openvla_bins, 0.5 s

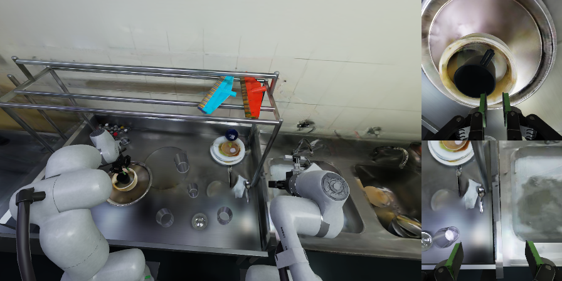R 316 197 769, 1 23 97, 100 5 -2, 88. L -540 192 1102, 3 67 74, 58 -61 53, 25. Camera 1096, 2 -67 -74

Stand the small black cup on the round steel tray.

128 128 128 128 128 128 255 127 128 129 127 128 127 72
